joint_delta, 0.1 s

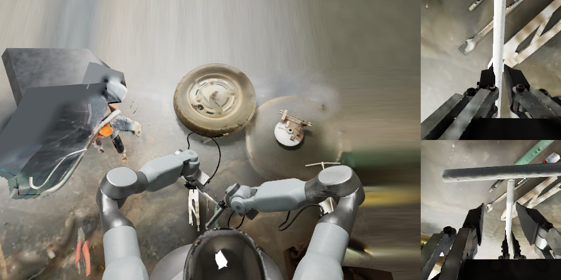R joints 10 60 -94 98 -79 24 -34, 360 -47 153, 19 19 -96, -71 71 0, 40. L joints -6 -73 88 -60 -6 4 48, 434 76 91, -9 -8 -99, -76 66 2, 13. Camera 70 24 1612, 37 -1 -93, -3 -100 0

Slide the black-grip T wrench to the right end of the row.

R500500500500500500500501 L502475497518505488503487
